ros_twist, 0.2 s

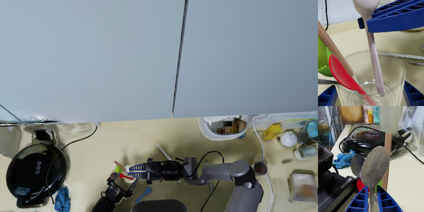R 321 93 161, 9 99 -14, 100 -9 -4, 11. L 321 105 80, 78 -61 -11, -62 -79 0, 80. Camera 70 -25 1315, 46 -3 -89, -6 -100 0

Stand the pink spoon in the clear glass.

right_twist: {linear: {x: 0.000, y: 0.002, z: -0.029}, angular: {x: 0.00, y: 0.00, z: 0.00}}
right_gripper: {position: 0.000}
left_twist: {linear: {x: 0.000, y: 0.000, z: 0.000}, angular: {x: 0.00, y: 0.00, z: 0.00}}
left_gripper: {position: 0.073}
